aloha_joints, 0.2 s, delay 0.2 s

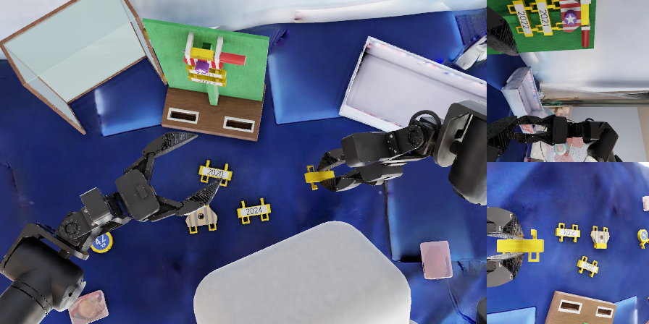R joints -35 -73 64 -128 -23 29 42, 293 -144 110, -2 57 -82, 100 4 1, 17. L joints 4 58 -39 -106 38 -29 -28, 341 61 217, 36 -93 1, -93 -36 -3, 82. Camera 151 33 1132, 18 -3 -98, -15 -99 0
[0.067, 1.010, -0.687, -1.845, 0.655, -0.500, -0.491, 0.89, -0.617, -1.268, 1.115, -2.232, -0.405, 0.505, 0.741, 0.19]

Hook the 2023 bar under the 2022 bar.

[-0.061, 1.136, -0.711, -1.847, 0.784, -0.413, -0.902, 0.89, -0.447, -1.204, 0.882, -2.152, -0.992, 0.616, 0.565, 0.04]
